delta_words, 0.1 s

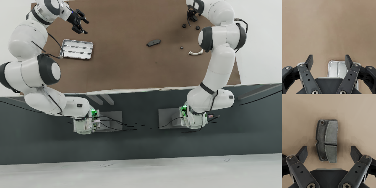R 413 1151 907, 0 100 0, 90 0 43, 88. L -368 965 686, 50 87 -3, -6 0 -100, 76. Camera 1162, -1 97 24, 100 1 0

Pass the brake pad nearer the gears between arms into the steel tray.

R left 1 down 1 near 3 tipaway 0 close 4 L right 0 tipaway 0 open 1
